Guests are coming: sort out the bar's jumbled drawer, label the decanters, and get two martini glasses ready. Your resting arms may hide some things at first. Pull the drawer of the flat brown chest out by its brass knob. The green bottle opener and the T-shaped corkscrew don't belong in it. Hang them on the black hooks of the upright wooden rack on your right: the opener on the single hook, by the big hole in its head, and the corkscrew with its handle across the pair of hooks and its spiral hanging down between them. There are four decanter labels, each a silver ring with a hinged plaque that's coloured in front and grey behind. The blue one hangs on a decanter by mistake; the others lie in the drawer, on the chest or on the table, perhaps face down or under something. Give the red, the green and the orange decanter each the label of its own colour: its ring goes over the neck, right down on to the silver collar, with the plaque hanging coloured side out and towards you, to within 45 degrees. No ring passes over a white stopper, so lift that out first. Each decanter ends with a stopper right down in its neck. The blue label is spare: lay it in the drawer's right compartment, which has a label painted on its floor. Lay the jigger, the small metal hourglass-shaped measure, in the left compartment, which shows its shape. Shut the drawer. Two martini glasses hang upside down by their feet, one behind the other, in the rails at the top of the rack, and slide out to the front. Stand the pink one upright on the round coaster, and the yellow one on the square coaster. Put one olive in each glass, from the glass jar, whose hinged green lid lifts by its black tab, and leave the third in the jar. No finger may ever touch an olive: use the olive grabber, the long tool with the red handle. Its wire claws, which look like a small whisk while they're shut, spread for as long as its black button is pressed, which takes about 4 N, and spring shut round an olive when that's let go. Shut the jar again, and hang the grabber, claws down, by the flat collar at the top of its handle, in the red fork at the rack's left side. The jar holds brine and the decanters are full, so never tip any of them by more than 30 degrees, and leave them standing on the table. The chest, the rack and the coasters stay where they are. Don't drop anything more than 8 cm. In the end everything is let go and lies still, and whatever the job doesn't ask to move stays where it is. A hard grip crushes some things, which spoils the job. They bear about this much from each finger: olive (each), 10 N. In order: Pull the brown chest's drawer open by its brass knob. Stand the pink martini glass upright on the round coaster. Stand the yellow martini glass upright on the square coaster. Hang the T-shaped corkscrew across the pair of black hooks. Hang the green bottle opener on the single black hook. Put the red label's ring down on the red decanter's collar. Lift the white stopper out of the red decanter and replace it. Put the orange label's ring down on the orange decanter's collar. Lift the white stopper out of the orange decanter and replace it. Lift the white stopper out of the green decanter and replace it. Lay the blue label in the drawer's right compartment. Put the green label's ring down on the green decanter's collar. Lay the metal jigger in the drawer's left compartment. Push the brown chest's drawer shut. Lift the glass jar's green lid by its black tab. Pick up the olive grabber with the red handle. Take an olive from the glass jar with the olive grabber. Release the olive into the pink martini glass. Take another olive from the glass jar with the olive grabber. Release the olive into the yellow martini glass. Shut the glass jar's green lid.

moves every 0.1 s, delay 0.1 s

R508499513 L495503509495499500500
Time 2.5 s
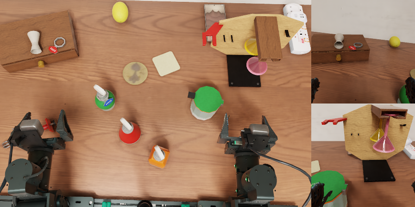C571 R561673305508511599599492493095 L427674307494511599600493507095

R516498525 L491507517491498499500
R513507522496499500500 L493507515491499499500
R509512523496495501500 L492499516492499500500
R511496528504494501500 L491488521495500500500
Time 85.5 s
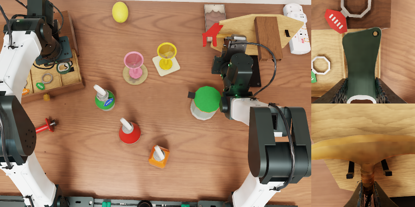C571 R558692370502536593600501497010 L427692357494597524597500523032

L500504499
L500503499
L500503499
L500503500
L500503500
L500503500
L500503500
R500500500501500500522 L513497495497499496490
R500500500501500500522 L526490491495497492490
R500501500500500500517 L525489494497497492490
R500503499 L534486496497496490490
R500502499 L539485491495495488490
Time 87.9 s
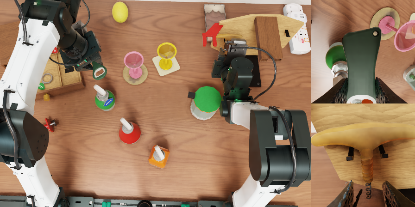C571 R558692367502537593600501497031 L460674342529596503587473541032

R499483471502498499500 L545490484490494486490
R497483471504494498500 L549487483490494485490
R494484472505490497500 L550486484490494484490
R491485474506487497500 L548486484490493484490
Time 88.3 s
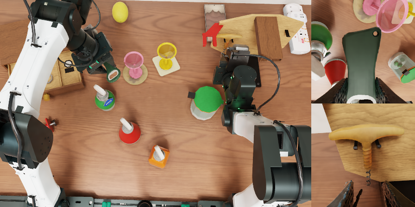C571 R557689360501535594600501498031 L470671338538592497582467546032

R491484475507485496500 L548484483490493483490
R489483475508483495500 L549483481489493483490
R487484475509482495500 L548482480490493483490
R486484475509482495500 L548482477489493483490
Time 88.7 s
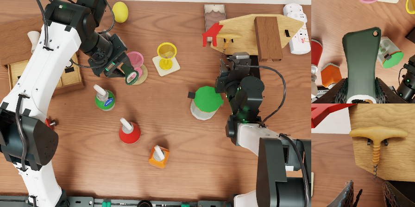C571 R555684353489528595599498512031 L485667334553584491573460555032

R485486473508481495500 L547482474488493484490
R485486473508481495500 L545481473487494484490
R484484473509481495500 L544481472487494484490
R483485472509481495500 L544482472486493483490
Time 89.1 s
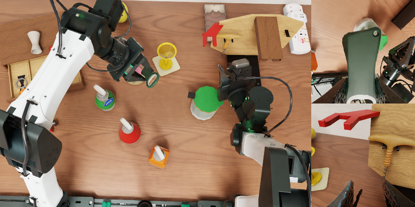C571 R552681347474521594596493528031 L499664330565575489564454562032

R484486472509481495500 L542483471486494484490
R484486472509481495524 L542483469484494485490
R484487471509480494524 L542484468484494485490
R484487471509481495512 L540486469483494486490
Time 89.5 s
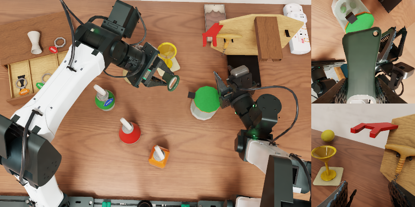C571 R549677342461516591591488541044 L511661326576564488554450568032

R482485467511478494500 L525490473484496491490
R481484463512476494500 L510494479487498495490
R479483460512474493500 L502496485492499497490
R478484458513473493500 L501495488495500498490
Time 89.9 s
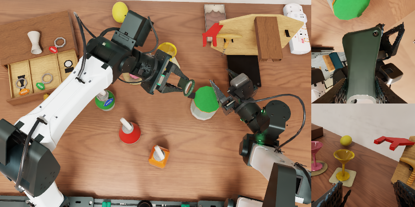C571 R545673335446510584581479555055 L521659321582555486545452576032

R477484456513472493500 L501494488497501498490
R478487455512472494500 L501493488498501498490
R478486457512473494500 L501495490
R480489460511476494500 L502497493
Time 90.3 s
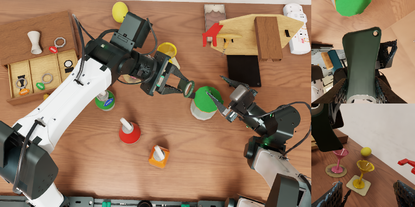C571 R540666325427504569564467569055 L521658320583554485543454578032

R484491467509481495500 L501500497
R485494478506486497500 L500502499
R485496486504490498500
R485497492503493498500
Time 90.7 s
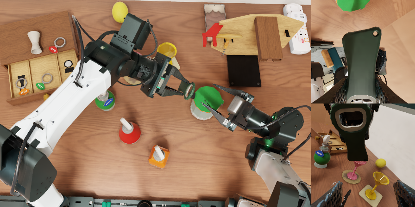C571 R534663317415502552547458578055 L521657318583553484544455578032

R486497495503496499500
R488495499504497499500
R490495501504499499500
R491497503
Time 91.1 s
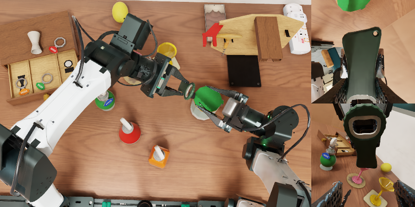C571 R530663315412502548542456579055 L521657318583553484544455578032

R492497505
R494497506
R497497505
R499496505
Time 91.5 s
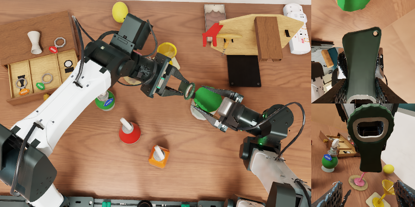C571 R527663315412502547541457580055 L521657318583553484544455578032

R500495504
R499495503
R499496503
R499497502
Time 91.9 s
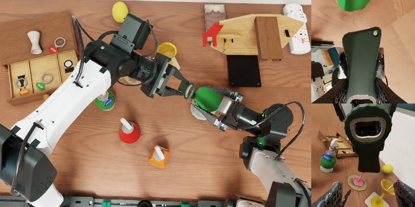C571 R527663316412502547542456580055 L521657318583553484544455578032

R500497501
R500498501
R500498500
hold
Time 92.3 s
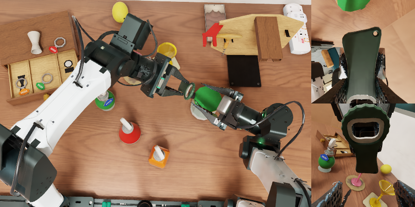C571 R527663317412501548542455579055 L521657318583553484544455578032

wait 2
R494499502500500501500
R488499505500501503500
R484500509499502504500
R485506511494503505500
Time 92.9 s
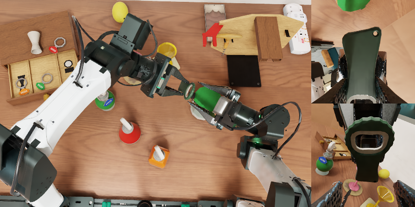C571 R524661317412499547541451577055 L521657318583553484544455578032

R488507511494504505500
R492505510495504504500
R494505509495503504500
R495504509496502503500
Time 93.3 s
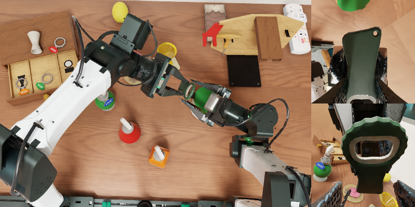C571 R520661319412497548544453577055 L521657318583553484544455578032

R494504508496502502500
R494504508496502502500
R494503507497502501500
R496505507496502501500
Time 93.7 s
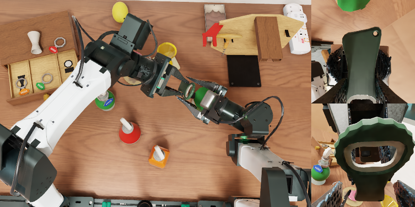C571 R517661321413496549545454577055 L521657318583553484544455578032

R499505505497501501500
R501505504497501501500
R501505503497501501500
R501504502
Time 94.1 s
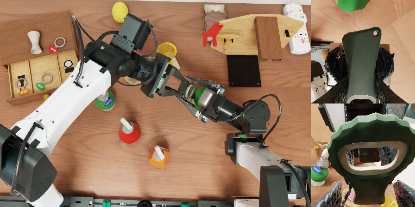C571 R516661322413496549546455577055 L521657318583553484544455578032

R501504502
R500504501
R500503501
hold
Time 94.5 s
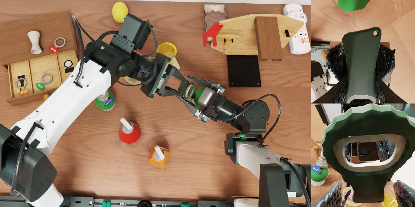C571 R517662322413496550546456577055 L521657318583553484544455578032

hold
R500501499500500500460
R500501499500500500460
R500501499499500500465
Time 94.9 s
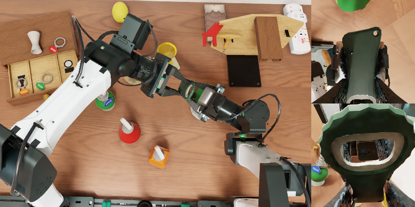C571 R517662323414496550547457577034 L521657318583553484544454578032

R500501499499500500468
R500501499500500500468
R500501499500500500468
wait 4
L500500500500500500515
L500500500500500500515
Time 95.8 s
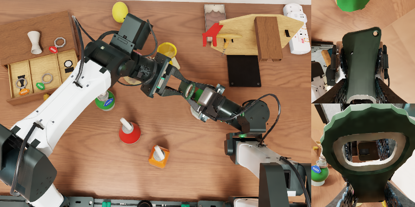C571 R517662322414496550547457577033 L521657318584553484544454577032

L500500500500500500513
hold
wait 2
L488494502
L476487505
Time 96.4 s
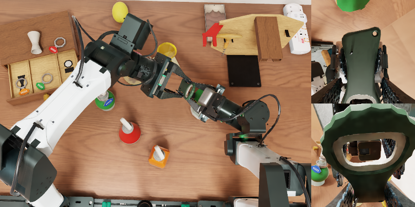C571 R517662322414496550547456577033 L521657318583553483544455578045

R508501493497502500490 L466481507503501500500
R519500487495505499490 L460474511508501500500
R521498485496506499490 L468473510511503498500
R527492488498507499490 L469480508514505501500
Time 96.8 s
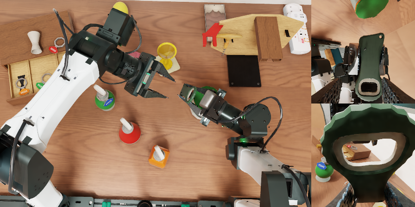C571 R519664320415499553549462579033 L509657318580557481546463581045

R532497491494508499490 L466489508516507505500
R533498491493508499490 L463496509517507507500
R533495492495508498490 L460501514519507509500
R535495495495507497490 L458505516519508511500
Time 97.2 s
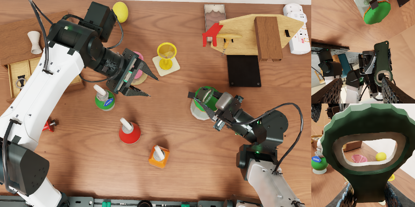C571 R530665318423506563559472576033 L498655318575563482552460575045

R533494498497507497490 L460505517519508512500
R534487503499506496490 L459507519518508513500
R535482506500506495490 L458511520517508514500
R535480507501506495490 L459512521515507514500
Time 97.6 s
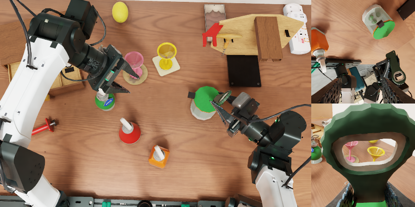C571 R540669317430515570568485572033 L488657321568572486560456567045

R535479509502506494490 L458514522514507515508
R536480511501506494490 L457515524514507516508
R536482512501506494490 L458516525512507516500
R537484513500506494490 L457517527511507516500
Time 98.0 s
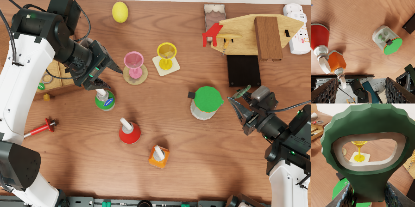C571 R554669319440525576577494563033 L474660326556583495571456555053

R539485515498508494490 L457518528511507516500
R539486516498508493490 L457518528511506516500
R541486518497509493490 L457517530511506517500
R542488519496509494490 L457517533511507517500
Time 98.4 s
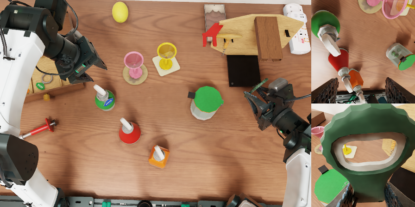C571 R566668323447534578583499556033 L462664332543590501580461546053

R543488520496510494490 L457517534510506517500
R542489521495510495490 L457517535510506517500
R542489522494511496490 L457516536510506517500
R544489523493511496490 L457515537510506517500
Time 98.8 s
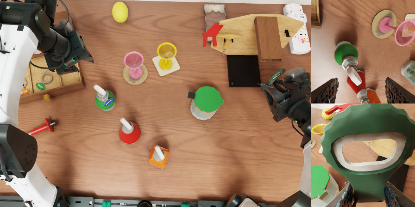C571 R578669328457543579588502547033 L452668341531595510587468537053

R532489516496508497490 L468512527507504512500
R531489517497508497490 L468512528506504512500
R532489520495509498490 L467512532507504513500
R539489526494510499490 L461514538509505515500
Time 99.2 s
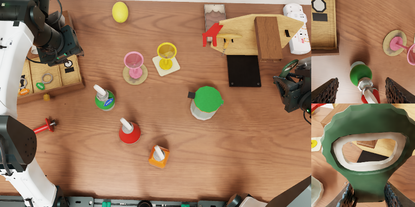C571 R588669334465551579592504538033 L443671349521596518592474530053

R531489519496508499490 L468513528506503512500
R526489521497507499490 L468512529505503512500
R524488525497506499490 L467511534507504513500
R525488532497506499490 L462513540508504515500
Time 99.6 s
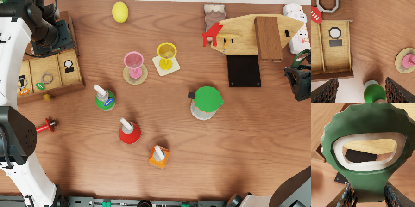C571 R597670340472557577595506530033 L436674358512596526595482524053

R518490524498505499490 L468513529505503512500
R510490521499503499490 L469512530505503512500
R505488518 L470511533506503512500
R504487519 L469511535506503512500
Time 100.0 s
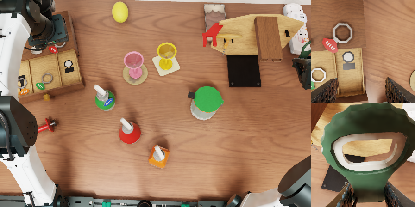C571 R603670346477561576597507524033 L429676366504595532598489519053

R502488516 L471513528504502511500
R501488517 L476515523503501509500
R500488517 L481516519502500507500
R499488517 L484516516501500505500
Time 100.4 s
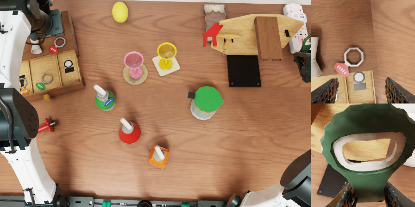C571 R604670351478562576597507523033 L424679375497592539599497515053

R500488514 L485515512500499504500
R500488510 L487515509500499503500
R500487507 L488515508500499503500
R500487506 L489518505
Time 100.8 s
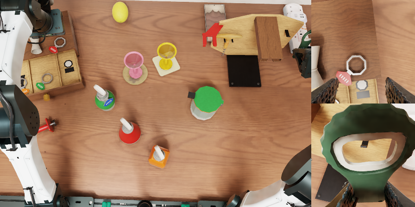C571 R604670354478562575597507522033 L422681378495591541599499514053

R500487506 L490523502497498502500
R499487506 L490525500497498502500
R498490504 L490522500497498502500
R497494502 L491519499496498501500
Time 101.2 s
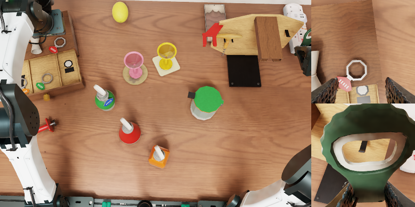C571 R605668355479561576597505522033 L422683379495590542599500513053

R498497501 L491515500497498501500
R498498500 L491514501497498501500
R498499500 L491514501497498501500
L491514501497498501500
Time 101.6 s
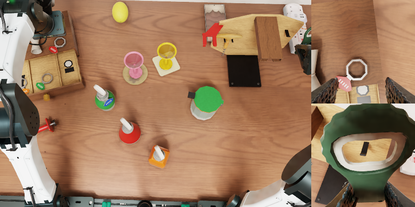C571 R604667355478560577597506523033 L422684378495591542599500513053

L492512501498498501500
L494507501
L497501501
hold
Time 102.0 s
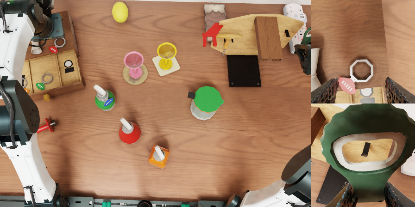C571 R604667355477560577597506524033 L420687378493592539599501515053

hold
hold
hold
hold
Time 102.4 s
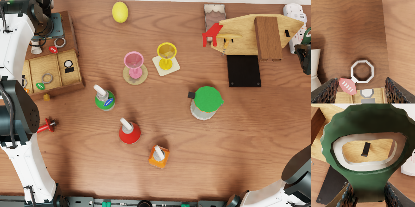C571 R604667355477560577597506524033 L420687378493591540599501515053

hold
R499507501 L501508499500499500500
R498513501500501500490 L502515499500497500500
R495523502501502500490 L502528495498497500500
R492534500 L504533494498497499500
R491538498498502503490 L504533494498498499500
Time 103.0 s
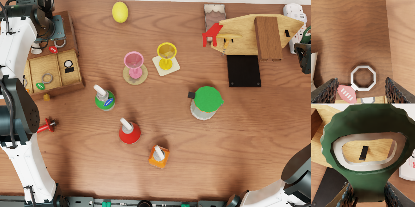C571 R604669357478557579597503524033 L419692380492591542599501517053

R493537498498503502490 L504531494497498499500
R493539498498503502490 L504521495497499499500
R493539497497503502490 L504514495
R495533497496503502490 L504508496
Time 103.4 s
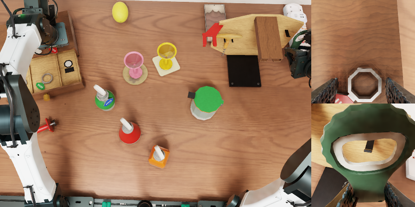C571 R601677358478555581597503524033 L419699379491591541598501518053

R497528497497504501490 L504506496
R498524499498503500490 L504506496
R497523498497503500490 L504506496
R498522498496503501490 L503504497
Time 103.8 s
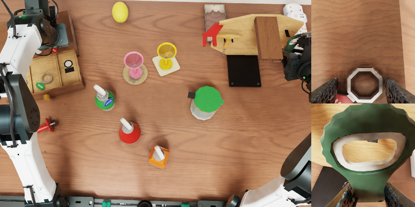C571 R600682359479554581597503523033 L419700378491591540598501518053

R499518500496503501490 L503502498
R500515502497503500490 L503502499
R500513504498503500490 L502501499
R501510505498502499490 L502501499
